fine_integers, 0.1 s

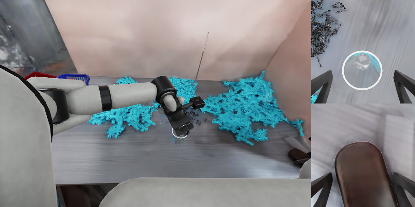R 345 -559 20, 52 18 -84, 42 -91 7, 83. L 438 -47 127, 13 -37 -92, -94 -34 0, 83. Base. Camera 64 59 642, 69 0 -72, 1 -100 0
34538,-55949,1967,-28797,-6580,-8806,8326,43790,-4728,12713,23472,-16502,4749,8328,0,0,0

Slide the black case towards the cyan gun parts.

34538,-55949,1967,-28797,-6580,-8806,7415,43783,-4738,12722,23469,-16501,4741,8468,0,0,-3
